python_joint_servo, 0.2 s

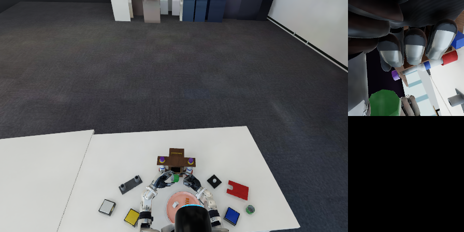R joints -10 -11 10 16 29 9 33, 316 -15 144, -12 87 47, -94 -26 24, 49, tips -17 -66 127, -16 -129 125, -1 -82 78, 13 -84 73, 29 -89 66. L joints -10 11 3 13 11 -28 -30, 312 38 162, -7 -100 4, 89 -4 45, 38, tips 19 65 135, 17 116 134, 20 80 82, 32 83 74, 44 86 63. Camera -127 66 1125, 68 -3 -73, -1 -100 3
right.servo_j([-0.179, -0.191, 0.172, 0.275, 0.508, 0.165, 0.576])
right.gripper.move(0.049)
right.move_thumb(-0.017, -0.066, 0.127)
right.move_index(-0.016, -0.129, 0.125)
right.move_middle(-0.001, -0.082, 0.078)
right.move_ring(0.013, -0.084, 0.073)
right.move_little(0.029, -0.089, 0.066)
left.servo_j([-0.169, 0.197, 0.047, 0.224, 0.197, -0.494, -0.529])
left.gripper.move(0.038)
left.move_thumb(0.019, 0.065, 0.135)
left.move_index(0.017, 0.116, 0.134)
left.move_middle(0.020, 0.080, 0.082)
left.move_ring(0.032, 0.083, 0.074)
left.move_little(0.044, 0.086, 0.063)

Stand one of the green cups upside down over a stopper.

right.gripper.move(0.054)
left.servo_j([-0.178, 0.185, 0.036, 0.225, 0.188, -0.500, -0.530])
left.gripper.move(0.000)
